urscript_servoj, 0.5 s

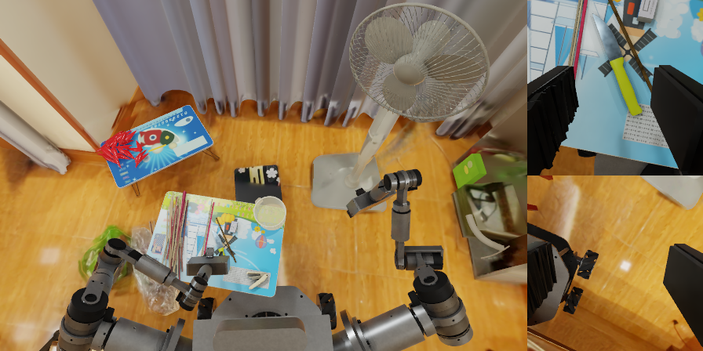R joints 127 -80 -67 -98 17 132 -15, 383 -365 316, 6 4 -100, 39 -92 -1, 72. L joints 45 78 6 -111 -12 92 -123, 266 192 163, 45 -1 -89, -1 -100 1, 47. Camera 4 -15 1507, 41 0 -91, -4 -100 -2
servoj([2.2159, -1.4039, -1.1723, -1.7167, 0.3036, 2.3081, -0.2561]) # right
rq_move(1) # right
servoj([0.7877, 1.3668, 0.1131, -1.9372, -0.2074, 1.6044, -2.1500]) # left
rq_move(87) # left

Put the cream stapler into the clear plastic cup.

servoj([2.2652, -1.5573, -1.6523, -1.4207, 0.4912, 1.8424, -0.4571]) # right
rq_move(93) # left
